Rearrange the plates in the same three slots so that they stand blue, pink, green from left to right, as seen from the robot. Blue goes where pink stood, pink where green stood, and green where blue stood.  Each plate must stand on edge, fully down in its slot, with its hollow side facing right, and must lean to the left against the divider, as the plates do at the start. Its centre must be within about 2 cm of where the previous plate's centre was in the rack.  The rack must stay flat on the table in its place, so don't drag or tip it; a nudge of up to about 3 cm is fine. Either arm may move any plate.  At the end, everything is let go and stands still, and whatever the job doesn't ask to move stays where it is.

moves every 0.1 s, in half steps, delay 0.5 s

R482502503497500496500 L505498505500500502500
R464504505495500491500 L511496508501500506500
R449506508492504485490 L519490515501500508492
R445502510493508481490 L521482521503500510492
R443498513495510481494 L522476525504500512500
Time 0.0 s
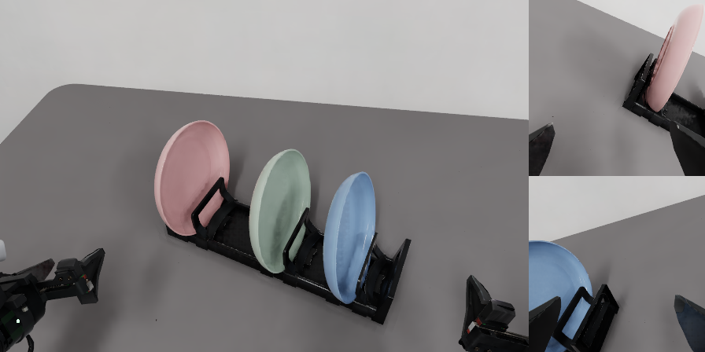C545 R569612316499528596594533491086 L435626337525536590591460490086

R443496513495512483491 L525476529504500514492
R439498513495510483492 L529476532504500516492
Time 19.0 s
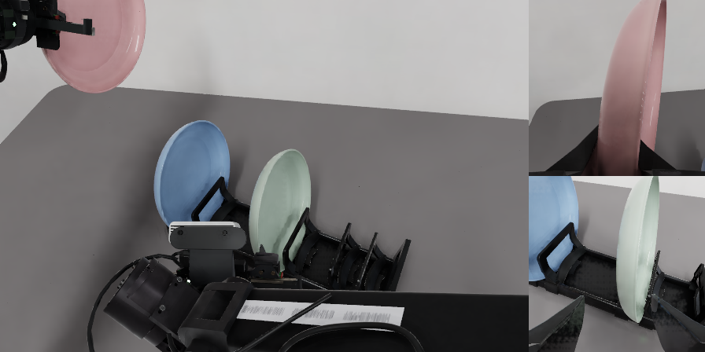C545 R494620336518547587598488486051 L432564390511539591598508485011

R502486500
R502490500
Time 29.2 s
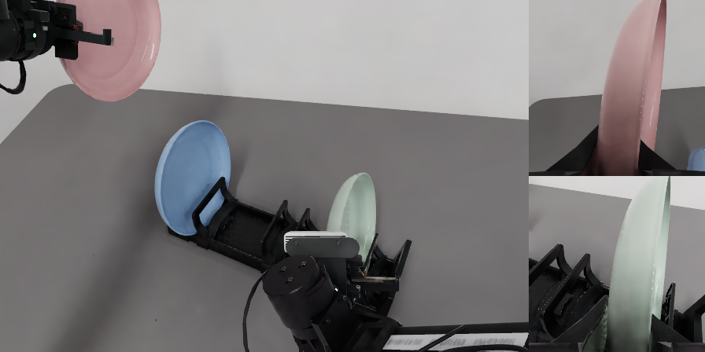C545 R524628343518538591598486487024 L441567385513539591598506483011

R500496484 L543520475
R500490472500502498510 L537522478501496496491
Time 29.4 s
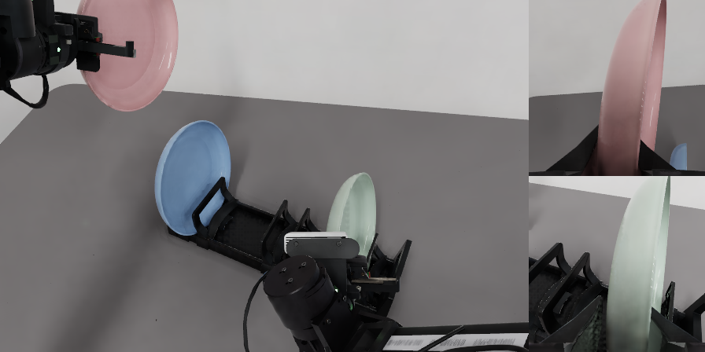C545 R524628343518539591598486487025 L447569383514539591598505483011

R495482456502502498510 L544528473501496496491
R494480446502502498506 L558536467
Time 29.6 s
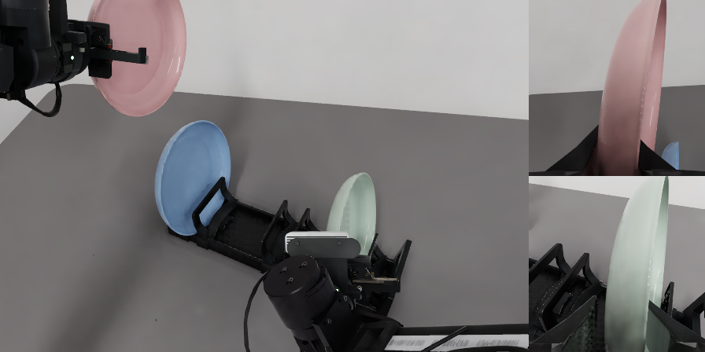C545 R524627342517539591598487487040 L451571380513538591599505484011

R500488462 L539526478499496496491
R505488465 L537528480501494496491
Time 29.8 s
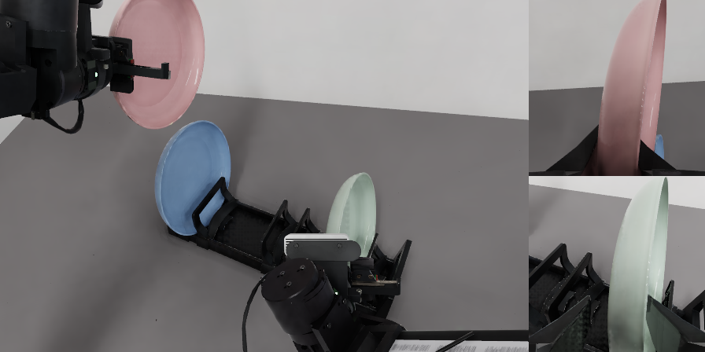C545 R523627340517539591598487487042 L457573377515538591599503483011

R502484461500500500500 L543536477501494496491
R500480458 L554544471499498496491
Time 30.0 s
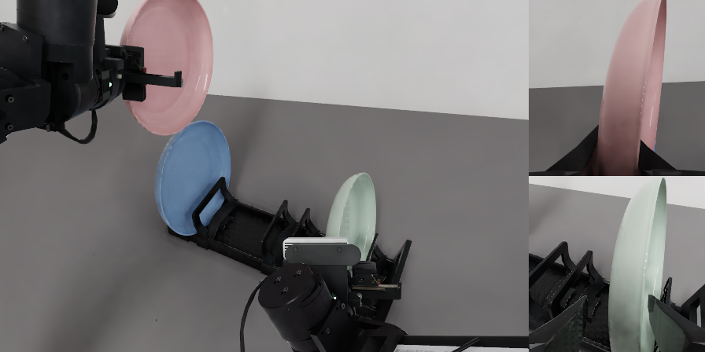C545 R522625337516538591598487488050 L461575375514538591599502484011

R501486469500498500500 L537534480
R507492477502496498500 L535532480501496496491
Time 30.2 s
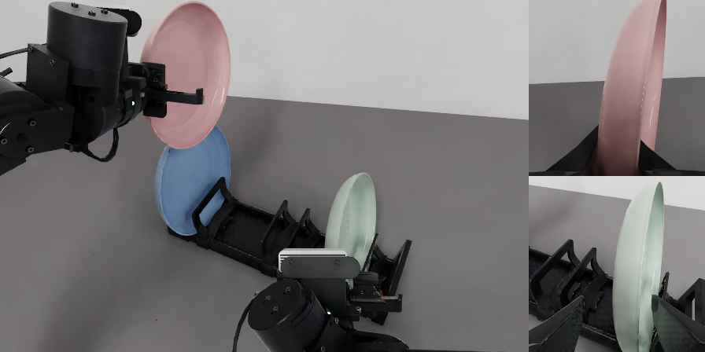C545 R522624332517538591598487488051 L467578372516538591598501483011

R511492478502494498500 L541538478503494495491
R513492478502494498500 L552548472501496496491
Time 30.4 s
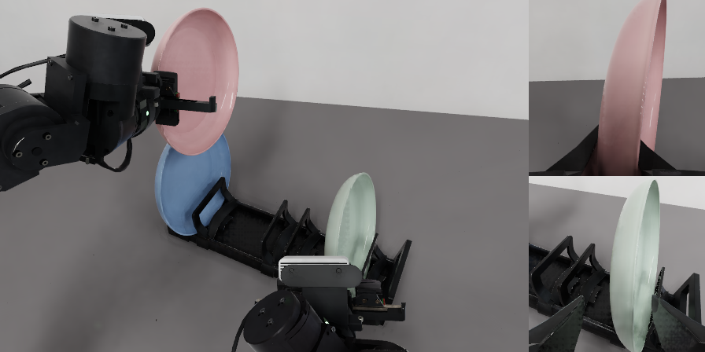C545 R521622329516539591598487488051 L471581370515537592599500484011

R510494486 L532532483
R514498486499494496500 L528532486501494496491
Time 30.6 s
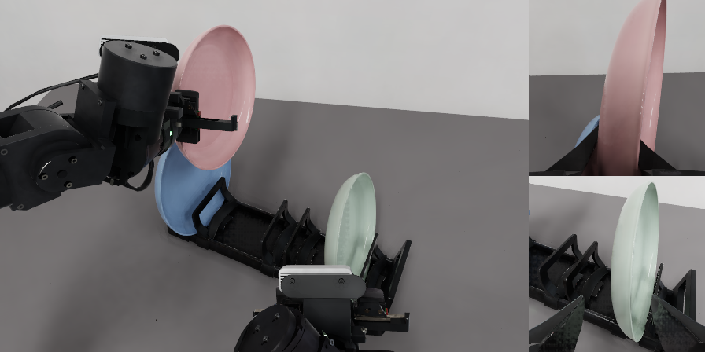C545 R521621327515539591599488489051 L475584368516538591599499483011

R520498483499490496500 L536540482501494496491
R516498483499490496500 L537542480
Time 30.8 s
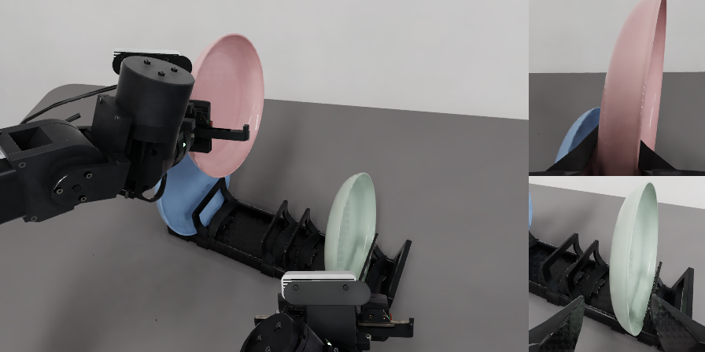C545 R522620324513539591599488491051 L480587365516536592599497484011

R518500485500488498500 L528546484500498498491
R524502486500486498500 L522550486502494498491
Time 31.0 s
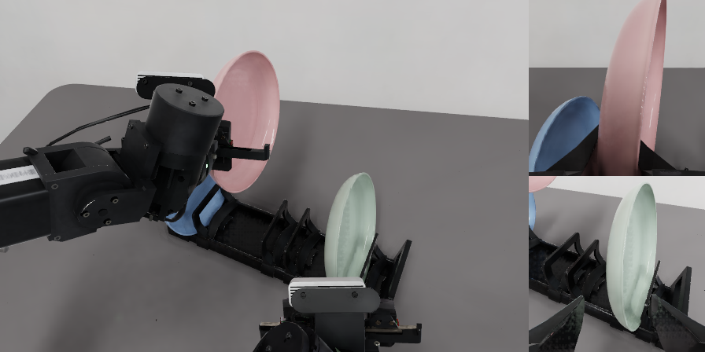C545 R522620322511538592599489492051 L485591363517537591598496483011

R529502490500484498500 L519562489
R529502494500484498500 L513566492
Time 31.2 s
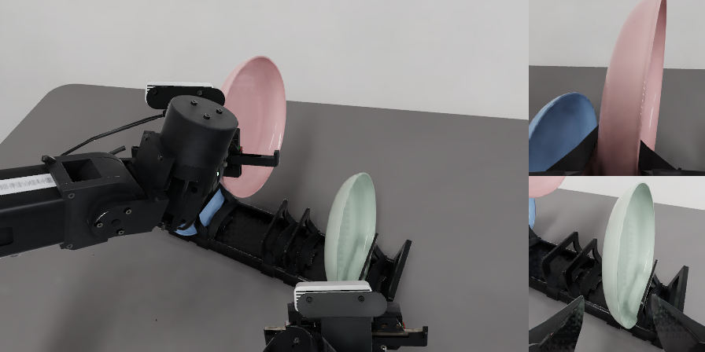C545 R525619321510538592599489494051 L488594362517536592599494484011

R530502497500484498500 L507564495
R530504499500482498500 L511566492
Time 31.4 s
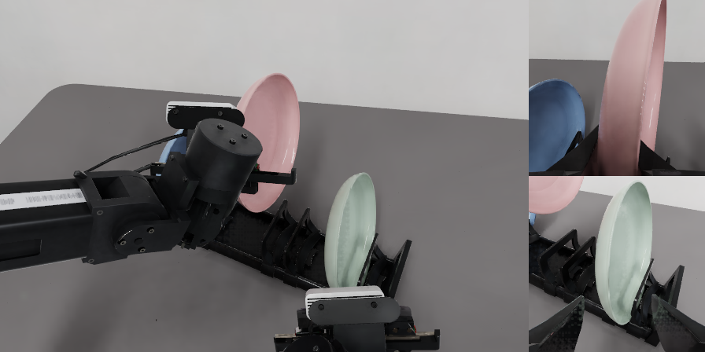C545 R526619320508538592599488497051 L491597360518536592598494483011

R516502500502488498500 L505542493
R510502498502488498500 L503536495
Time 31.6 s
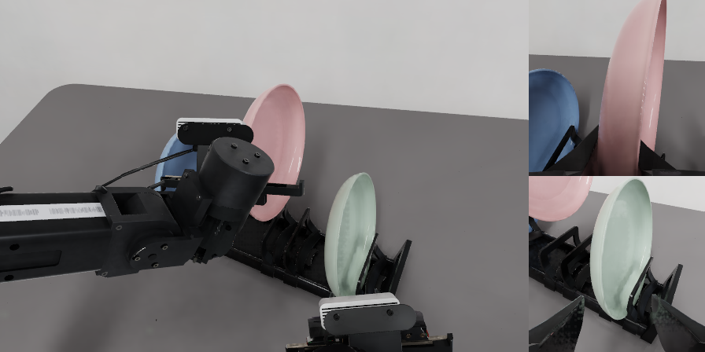C545 R529620318502538592599488502051 L495604359517536592598493484011

R514502500500488500500 L502536498
R516500500500490500500 L501548494500498500491
